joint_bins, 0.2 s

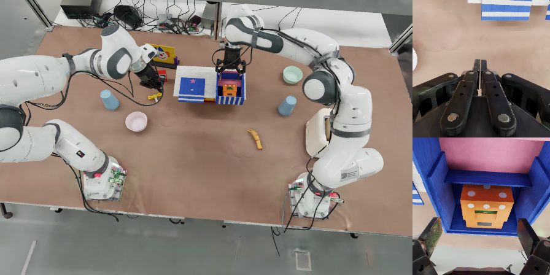R joints 19 42 27 -70 -1 90 40, 472 -80 214, -43 0 -91, 7 -100 -3, 85. L joints -34 -27 -1 -150 -23 133 -21, 328 243 285, 0 -34 -94, 4 -94 34, 0. Camera -292 -4 1190, 40 2 -92, 8 -100 2

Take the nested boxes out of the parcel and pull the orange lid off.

127 128 128 126 129 129 127 255 128 128 128 128 128 128 128 1
